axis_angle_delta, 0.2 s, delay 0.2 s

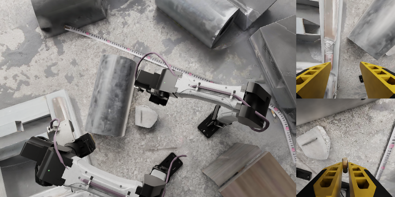R 245 -44 97, 2 5 -100, 39 -92 -4, 10. L 304 299 199, 14 -5 -99, -29 -96 1, 61. Camera 182 81 981, 10 -9 -99, -69 -72 0

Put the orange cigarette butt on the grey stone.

right position: -2.5 4.7 0.1; rotation: 0.48 -0.45 -0.75 6.9; gripper: 0.7
left position: 0.0 0.0 0.0; gripper: 6.1
